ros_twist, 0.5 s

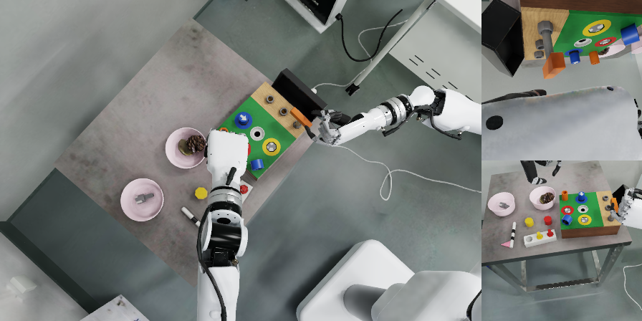R 494 -142 172, 80 36 -48, -32 93 17, 36, tips -39 122 190, -44 175 208, -50 121 152, -70 125 143, -91 131 136. L 547 63 238, 5 -19 -98, 62 -76 18, 24, tips 22 98 202, 22 159 213, 33 118 159, 55 122 155, 77 127 151. Camera 441 145 1001, 12 -11 -99, -69 -73 0

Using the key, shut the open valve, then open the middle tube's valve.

right_twist: {linear: {x: 0.014, y: 0.002, z: -0.023}, angular: {x: -0.01, y: 0.00, z: -0.04}}
right_gripper: {position: 0.042}
right_thumb: {thumb_x: 0.000, thumb_y: 0.000, thumb_z: 0.000}
right_index: {index_x: 0.000, index_y: 0.000, index_z: 0.000}
right_middle: {middle_x: 0.000, middle_y: 0.000, middle_z: 0.000}
right_ring: {ring_x: 0.000, ring_y: 0.000, ring_z: 0.000}
right_little: {little_x: 0.000, little_y: 0.000, little_z: 0.000}
left_twist: {linear: {x: 0.000, y: 0.000, z: 0.000}, angular: {x: 0.00, y: 0.00, z: 0.00}}
left_gripper: {position: 0.030}
left_thumb: {thumb_x: 0.000, thumb_y: 0.000, thumb_z: 0.000}
left_index: {index_x: 0.000, index_y: 0.000, index_z: 0.000}
left_middle: {middle_x: 0.000, middle_y: 0.000, middle_z: 0.000}
left_ring: {ring_x: 0.000, ring_y: 0.000, ring_z: 0.000}
left_little: {little_x: 0.000, little_y: 0.000, little_z: 0.000}
